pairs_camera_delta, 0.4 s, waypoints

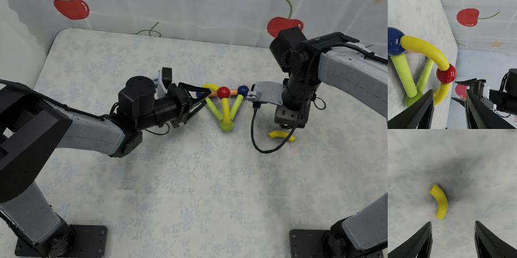R 232 -31 683, 10 39 92, 28 -89 35, 52. L 23 -78 682, 85 -32 42, 23 -50 -83, 40. Camera 696, -1 -40 -92

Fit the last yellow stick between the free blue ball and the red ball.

R: position x=+8 y=+14 z=-4 rotation rx=-3.7 ry=+2.2 rz=-3.8 grip=+1 | L: position x=+2 y=+2 z=+0 rotation rx=-0.8 ry=+0.5 rz=+0.9 grip=+1
